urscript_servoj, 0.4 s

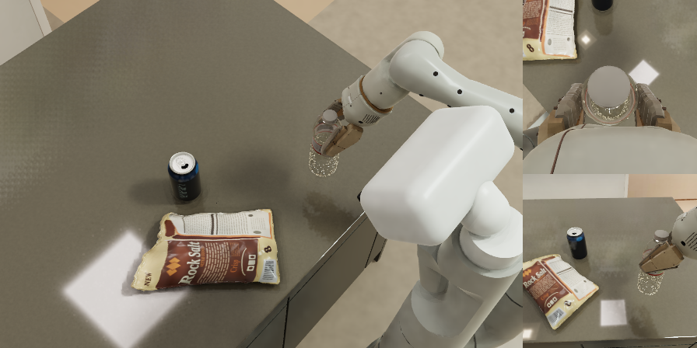R joints -32 -2 43 81 18 72 -33, 392 -133 163, 41 40 -82, 70 -72 0, 64. Camera -17 550 1305, 34 -39 -86, -76 -65 0
servoj([-0.5647, -0.0262, 0.7487, 1.4108, 0.3228, 1.2562, -0.5703])
rq_move(155)

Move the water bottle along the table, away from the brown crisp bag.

servoj([-0.6089, 0.0799, 0.6276, 1.3092, 0.3355, 1.3226, -0.7317])
rq_move(179)
